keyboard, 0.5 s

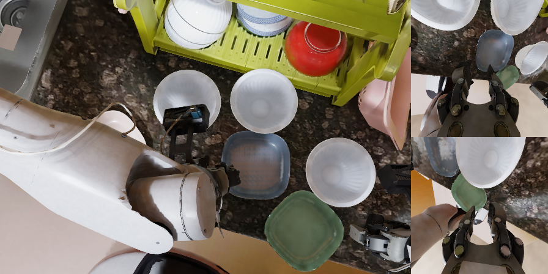R 261 723 -12, -39 89 23, 92 39 7, 28. L 24 726 86, 27 92 28, 95 -30 7, 31. Camera 812, 0 98 20, 100 0 0

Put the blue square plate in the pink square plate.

R> x1 L> d3 f46 w1 x6
